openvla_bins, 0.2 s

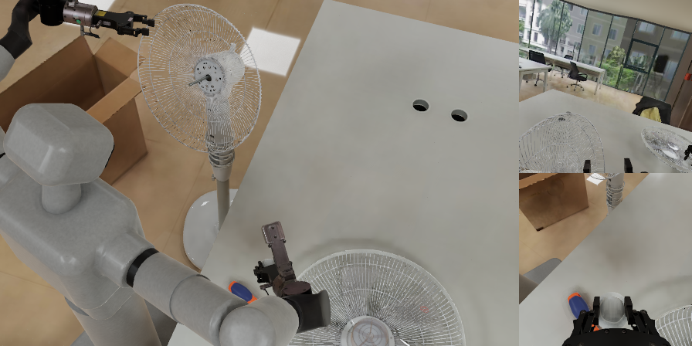R 23 220 1475, -23 -19 95, 95 -25 18, 32. L -295 -380 1592, 98 19 -2, -14 62 -77, 45. Camera 1505, 0 -57 -82

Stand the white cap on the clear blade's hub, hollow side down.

133 129 127 128 131 131 0 128 128 128 128 128 128 162
